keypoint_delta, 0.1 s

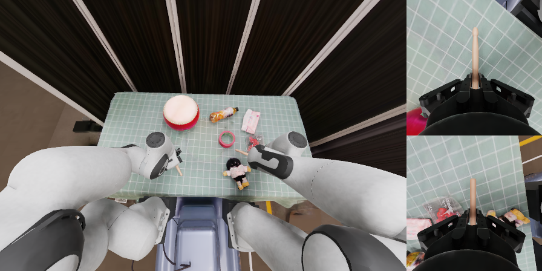R 341 777 164, 0 100 0, -38 0 -92, 15. L -171 801 171, -1 100 0, -86 0 -51, 15. Camera 863, 1 93 37, 100 -1 0

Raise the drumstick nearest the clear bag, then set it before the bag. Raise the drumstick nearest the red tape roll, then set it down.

R509528495493501489506501516 L503517499512499509487499494
